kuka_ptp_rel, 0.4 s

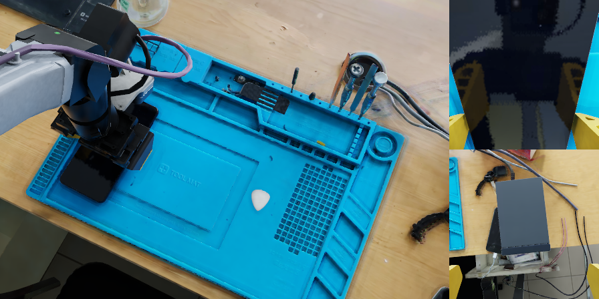R joints -12 77 99 -84 -6 -11, 274 -296 311, 47 1 -88, 1 -100 -1, 93. L joints 7 109 68 -50 -1 4, 326 297 16, -1 1 -100, 4 -100 -1, 75. Camera 161 -13 783, 29 20 -94, 51 -86 -2

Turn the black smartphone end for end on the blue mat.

L: PTP_REL {A1 -0.20, A2 -2.09, A3 4.99, A4 -7.72, A5 -0.14, A6 -1.25}
L: GRIP(70.0)
